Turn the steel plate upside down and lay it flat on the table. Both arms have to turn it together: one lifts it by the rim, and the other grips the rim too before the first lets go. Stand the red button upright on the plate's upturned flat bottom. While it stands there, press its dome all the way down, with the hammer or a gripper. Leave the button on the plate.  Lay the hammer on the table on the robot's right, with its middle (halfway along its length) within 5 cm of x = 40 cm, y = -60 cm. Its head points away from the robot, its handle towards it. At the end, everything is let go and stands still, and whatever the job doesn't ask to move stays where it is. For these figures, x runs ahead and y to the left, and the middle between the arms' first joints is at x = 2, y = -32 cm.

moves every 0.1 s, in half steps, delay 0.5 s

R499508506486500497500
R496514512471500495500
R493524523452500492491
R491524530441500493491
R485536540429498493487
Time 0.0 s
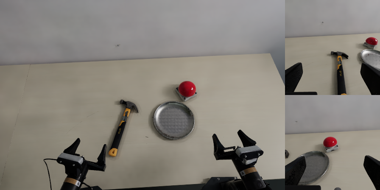C561 R582687312477522595597508522100 L453687303526524594597495474100

R483546548421498496490
R480556558417498501484
R478562562417498503488
R473570569418496512481
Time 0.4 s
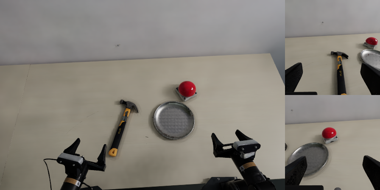C561 R581691314478540589598509520094 L453687303526524594597495474100

R469578574419494521486
R464584582424492534478
R459588585430492542484
R464570570448494541485
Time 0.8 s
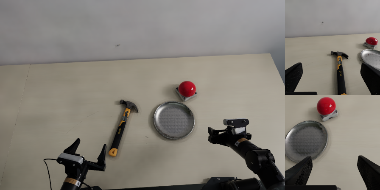C561 R578699322479576561598515515075 L453687303526524594597495474100

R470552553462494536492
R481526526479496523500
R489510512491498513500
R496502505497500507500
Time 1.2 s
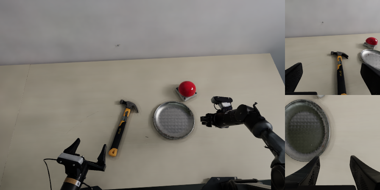C561 R573714335467593519595532506048 L453687303526524594597495474100

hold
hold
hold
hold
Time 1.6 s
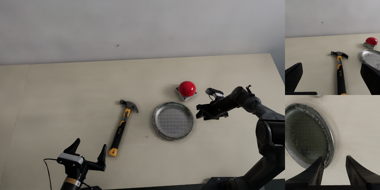C561 R569723344452588499588548500037 L453687303526524594597495474100

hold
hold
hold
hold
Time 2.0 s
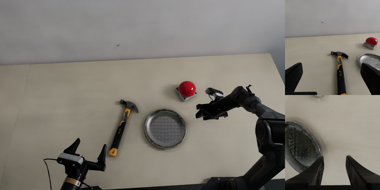C561 R569723344451587499587549499037 L453687303526524594597495474100

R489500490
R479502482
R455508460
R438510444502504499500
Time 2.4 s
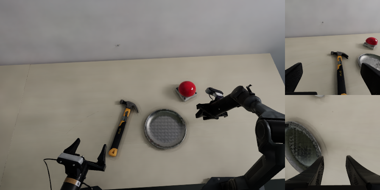C561 R569723344450587499587550499037 L453687303526524594597495474100

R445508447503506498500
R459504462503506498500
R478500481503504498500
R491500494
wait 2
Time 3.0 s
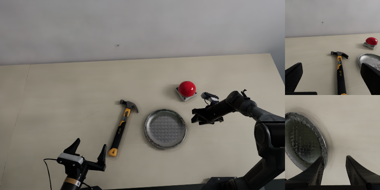C561 R562725337450586497586550499037 L453687303526524594597495474100

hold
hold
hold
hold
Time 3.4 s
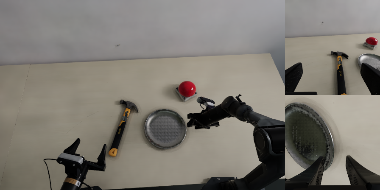C561 R558725334450587498587550498037 L453687303526524594597495474100

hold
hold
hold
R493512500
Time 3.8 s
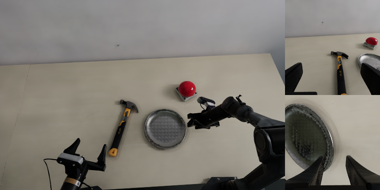C561 R559725334450587499587550497037 L453687303526524594597495474100

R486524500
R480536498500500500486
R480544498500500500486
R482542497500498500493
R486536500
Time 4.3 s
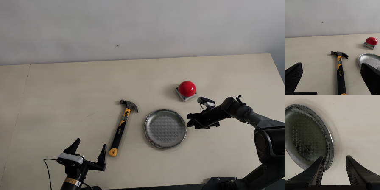C561 R558725334451587500587549497037 L453687303526524594597495474100

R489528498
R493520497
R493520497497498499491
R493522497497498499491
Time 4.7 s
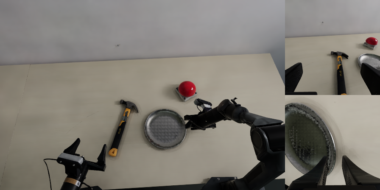C561 R555730334450587501587550497024 L453687303526524594597495474100

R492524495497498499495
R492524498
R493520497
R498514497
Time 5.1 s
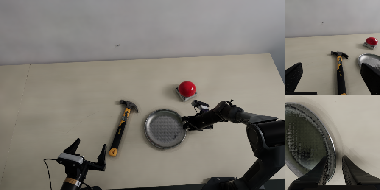C561 R554733334450587502587550497022 L453687303526524594597495474100

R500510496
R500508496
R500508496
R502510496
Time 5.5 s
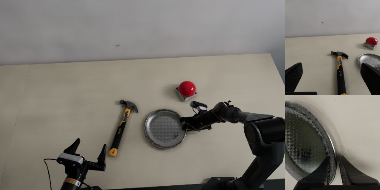C561 R552735334450587501587550497016 L453687303526524594597495474100

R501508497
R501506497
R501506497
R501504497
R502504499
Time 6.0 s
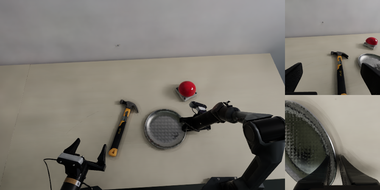C561 R552736334450587501587550497016 L453687303526524594597495474100

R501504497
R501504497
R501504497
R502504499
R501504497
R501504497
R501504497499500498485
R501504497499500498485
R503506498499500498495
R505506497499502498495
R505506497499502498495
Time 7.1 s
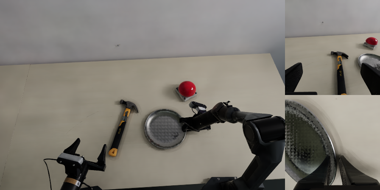C561 R552736334450587501587550498015 L453687303526524594597495474100

R503484498499502506495
R503464498499502513495
R500422500506498520495
R495380503516492528496
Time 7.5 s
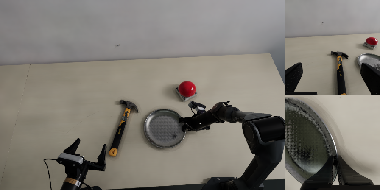C561 R551736334449586500586551499006 L453687303526524594597495474100

R487370513535480513500
R483382518551470494500
R482398523563466479500
R478406528568466473500
R479410537573468473499
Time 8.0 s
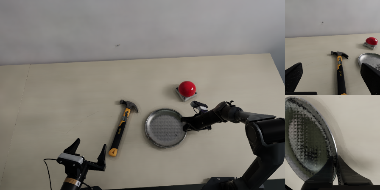C561 R552731334445584500584555498003 L453687303526524594597495474100

R478412540573470473499
R476410541575470476499
R472408542576472478499
R465402541577470484499
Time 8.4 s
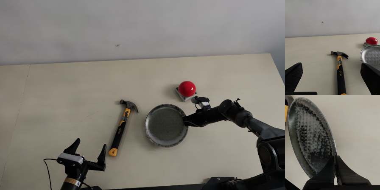C561 R550717335448585511584549523002 L453687303526524594597495474100

R458396541580470487499
R454392539580468492499 L508492516500504512495
R448390538581468496499 L515484535500510526495
R447386539581466501499 L534460568512520542486
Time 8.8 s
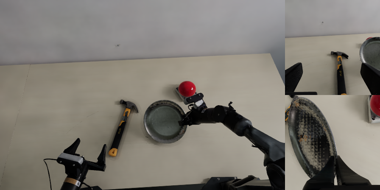C561 R546707340459585533583520552002 L453687303526524594597495474100

R447382539582464502499 L547436593526526552488
R445378540581458508499 L544424595535524544482
R457402525556468509499 L547438577528530529487
R456404524552468512499 L555444579526540522494
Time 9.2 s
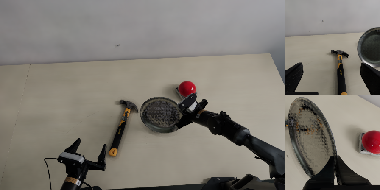C561 R540697345459572555572488569002 L454688304526527593596498473097

R453400527554462513499 L573446589520558516488
R446386534561452518499 L588440593519576511488
R446386527555452519499 L577446572514570503489
R454394517547458518499 L560460549507560500495
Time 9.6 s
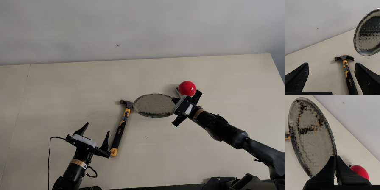C561 R532685350446549569555459572002 L459682317529526592590526464076

R473418510530474514499 L536480522503536498500
R490436506518488510499 L519490507501518497500
R499448506513498509499 L507496500499508498500
R502450506512502507499 L504496502
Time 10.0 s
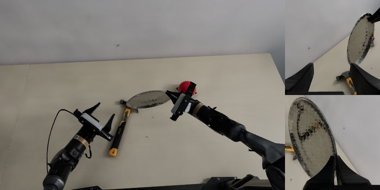C561 R524677355430530565541443571002 L468674332552520583573540445060

R502450506512502507499 L502496503
R503450508510502508499 L501496502
R503456505510502508499 L501496502
R504466502506502506499
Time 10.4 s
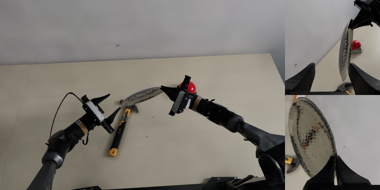C561 R519671356419520556532436570002 L474671336568519571560542432057

R503478501505500504499
R503488501
R503496501
hold
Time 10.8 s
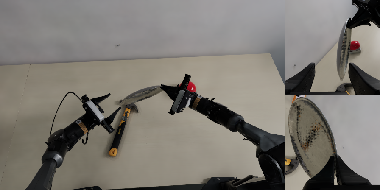C561 R519669356419518556533435569002 L474671336569519570559541431057

hold
hold
L515500509505492504500
L531498518509486511500
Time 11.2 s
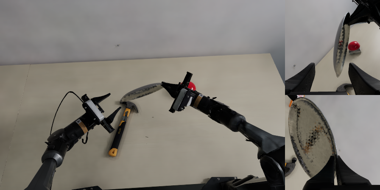C561 R520666356419515557535434567002 L474670336569519570559541431057

L538504530508484512486
L533506536506484510486
L526506538503488508493
L522508534502490506500
L515508524500492504500
L512506519499496503490
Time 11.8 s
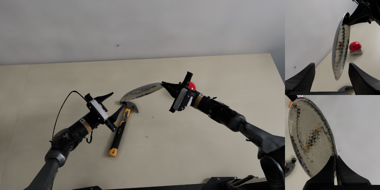C561 R520665357419515557535434567002 L478670338567519572560544433054

L511506517499496503490
L511506517498498501495
L510506515
L510504515
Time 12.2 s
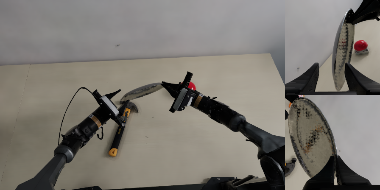C561 R520666357419515557535434567002 L483672343562520576561548437044

L509504513
L506504510501498502466
L503504505501498502466
L501502502501498502481
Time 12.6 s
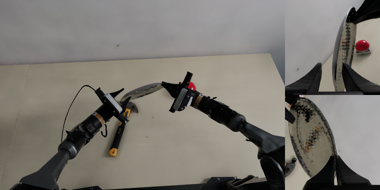C561 R520666356419515557535434567002 L485672346561520576561548438035

L498500501501498502491
R496502498 L497500502500496500491
L495500503500496500491
L495500503
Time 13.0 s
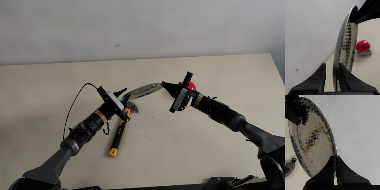C561 R520665357419515557535434567002 L487673347562520576561548438015

L497502502
hold
L496502500
hold
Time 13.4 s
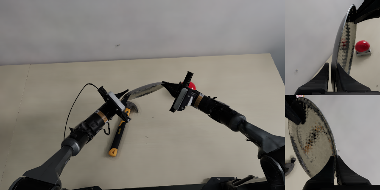C561 R520665357419514557535434566002 L487673347562520576561549438010

hold
R499502498498500501533
R499502498498500501533
R500502500500500500523
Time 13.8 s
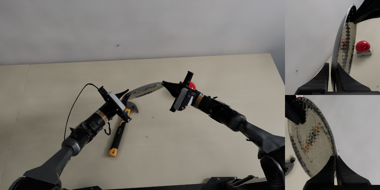C561 R520665357419514557535433566002 L487673347561520576561549438010

R505502504501502497505 L505492497
R505502504 L507492496
R505502504 L507492496
R504502502 L507492496
R520500490 L507494496
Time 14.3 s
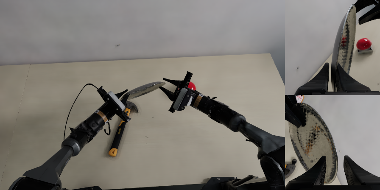C561 R519665356419514557535435567032 L486674348559522577562549439010

R537500476 L505496497
R575502457496512498500 L503498498
R603504442490522499500
R618516439478544500511 L521510492506508510492
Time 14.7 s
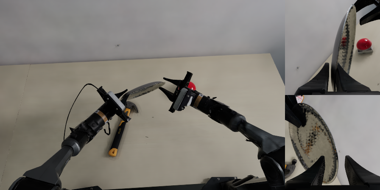C561 R519665356419514557536435567034 L486674348559522577562548439010

R623530448466562503511 L537522484512512519492
R626542453453570508513 L568544466524522534492
R625546451446572516509 L592564455535530547492
R618546444440568524512 L602572444544532555492
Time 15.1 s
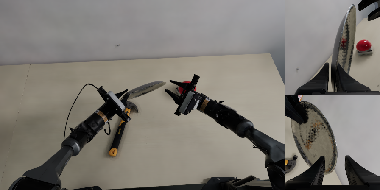C561 R527664352421515560538435566034 L487673348560521577562548438010

R613548435437562528509 L602572440548532557492
R600548429434558535511 L593568438550530556492
R589548427433552536508 L588566437550530556492
R563538439444540531507 L580564435552530555492
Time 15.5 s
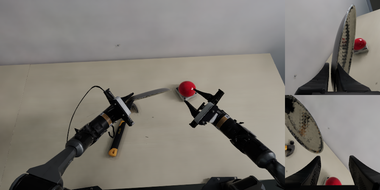C561 R548666342444525579560446559050 L494677344565522573550560438009

R543524451457530525500 L576564433554530555492
R522510472476516515500 L557572445545522545492
R511502488490508506500 L541578457537516536492
R503498498 L519572478520508520492
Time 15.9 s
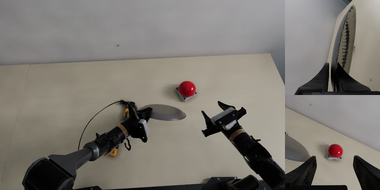C561 R567673331469545583586477545065 L511690332572526564514586450009

R504494502 L507560493511504510492
R504494502 L502536499
R504494502 L500518500
R501496502 L487524491495498510514
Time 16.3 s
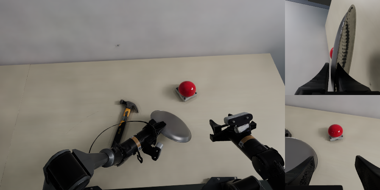C561 R574677323474559577594499533069 L522702322576530558482595476009

L479536485489498516509
L468554475481500526516
L461566468477500534510
L459574469473500536515
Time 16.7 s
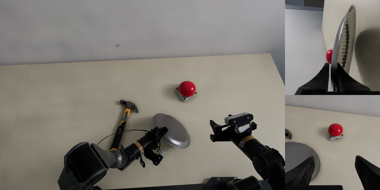C561 R574677323474559576595500532069 L524709320576529558476596483009

L461580468474500538511
L467584471473502536516
L471584473472502537511
L473578477471502540511
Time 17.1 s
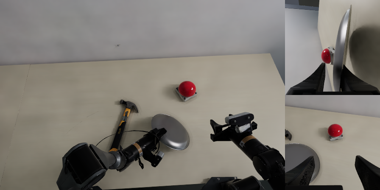C561 R574676323474559577595500532069 L521713318574537557471593478025

L474572478469502541507
L468552473469502541500
L460536466469502541500
L452496462478500536500
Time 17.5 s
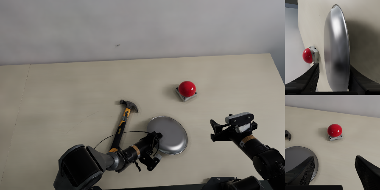C561 R574676323475559577595499532069 L515723314566555551456583467045

L448462462483500530500
L458450468490500521500
L467456474491498515500
L479478482493500512500
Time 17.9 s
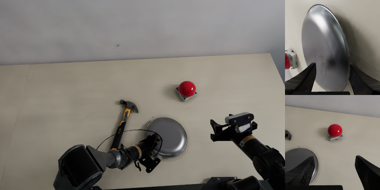C561 R574676323475559577595499532069 L511731310553574541441567455054

L487496487495502510500
L491506489494502509500
L492508491495502508500
L495506492494502506500
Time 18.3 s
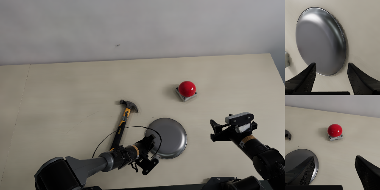C561 R574676323475559577595499532069 L505723306544582536434557450054

L496506493496502505500
L496506493496502505500
L497504495
L499504498
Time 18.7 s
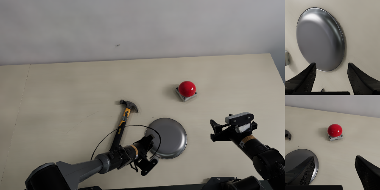C561 R574676323475559577595499532069 L503721305542584535433555450054

hold
hold
hold
hold
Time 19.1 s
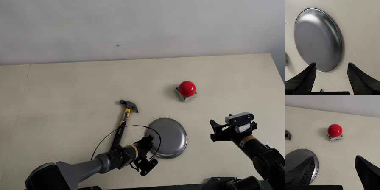C561 R574676323475559577595499532069 L503721304541585534432553449054

R497510514489500498500 L483494514498486497500
R493518530480500494500 L465486527495472492500
R483540563461500487508 L440476543491452487500
R477556591447502484508 L421470551489440483500
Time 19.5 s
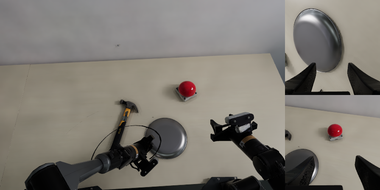C561 R574676323475559577595499532069 L503721304541585533432552449054

R473570610443504484509 L402466551486426478500
R471576618445504485506 L389464549487420475500
R473578622451504486509 L381462545487418473505
R473576622458504489507 L378462540489416471505
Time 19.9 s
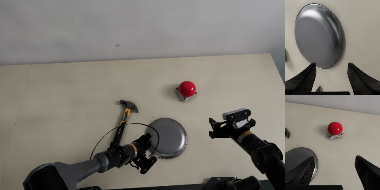C561 R573678326476565572595499533071 L501720307540584536438554443054

R473574622464504492509 L377460531491416468500
R475574620469504496506 L377460524493416467500
R477572617475502497508 L378462514496418467500
R477570612480502498506 L378462506498416463500
